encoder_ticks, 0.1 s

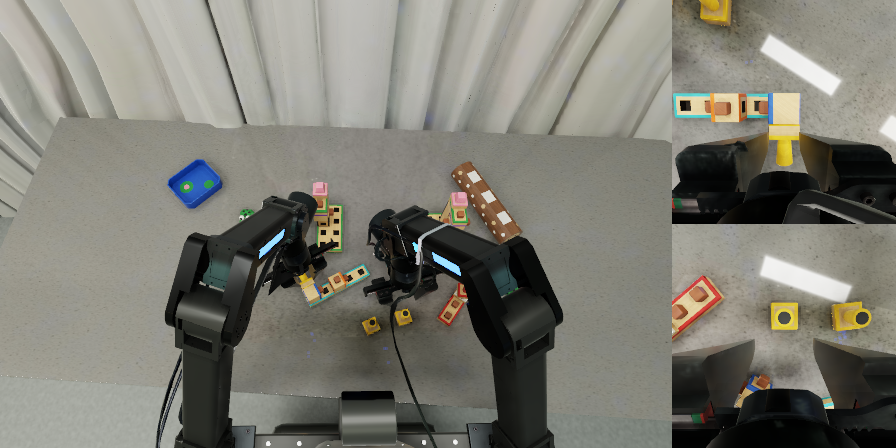R joints 26 126 78 -58 -2 12, 283 -100 71, -26 -7 -96, -25 97 0, 53. L joints -18 127 80 -50 9 -45, 333 113 71, -17 -11 -98, -47 88 -2, 31. Camera 55 30 936, 43 1 -90, -1 -100 -2
2346,3479,2941,1389,2023,2185,53,1844,3492,2959,1479,2156,1535,31

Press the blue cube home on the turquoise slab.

2346,3479,2941,1389,2023,2185,53,1844,3496,2956,1487,2156,1530,2
